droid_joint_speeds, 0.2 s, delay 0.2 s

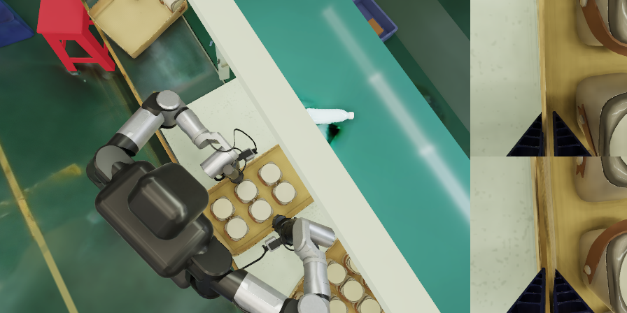R joints -67 -97 84 -115 71 -62 -52, 218 -318 133, -29 22 -93, 24 96 16, 10. L joints -73 28 -67 -112 61 87 5, 276 -53 130, 14 -19 -97, -22 -96 15, 11. Camera 160 -156 1404, 13 12 -98, 68 -73 0

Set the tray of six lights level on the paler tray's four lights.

[0.03, 0.04, 0.02, 0.02, 0.03, 0.04, 0.00, 1.00, 0.03, -0.01, -0.04, 0.02, -0.04, -0.03, 0.00, 1.00]
